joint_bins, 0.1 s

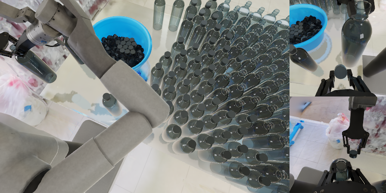R joints 85 27 -63 -100 59 49 55, 289 131 357, -27 79 -55, 95 32 0, 21. L joints -115 98 102 -118 -56 29 -73, 311 221 266, 15 -78 -61, -98 -18 -1, 29. Camera 164 -384 788, 31 14 -94, 40 -92 0

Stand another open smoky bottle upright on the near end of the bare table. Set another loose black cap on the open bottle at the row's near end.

120 130 123 125 123 121 124 0 126 128 130 128 128 128 128 41
